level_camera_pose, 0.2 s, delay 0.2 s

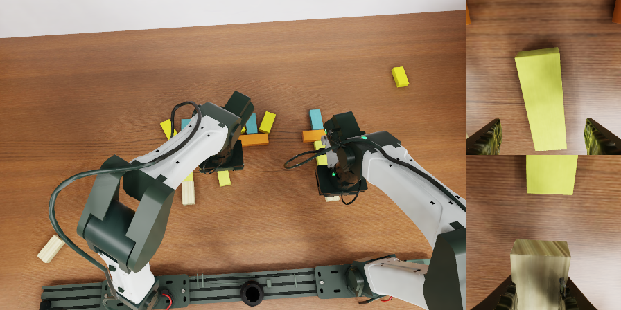R 232 740 173, 2 100 -4, 100 -2 7, 29. L -40 748 235, -3 100 -2, 100 3 8, 58. Camera 787, -1 94 33, 100 1 0
R558685293502600496600498507029 L490687309497600498600503508058

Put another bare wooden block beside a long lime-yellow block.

R559692297501600498600499508000 L489692309499600499598501520058
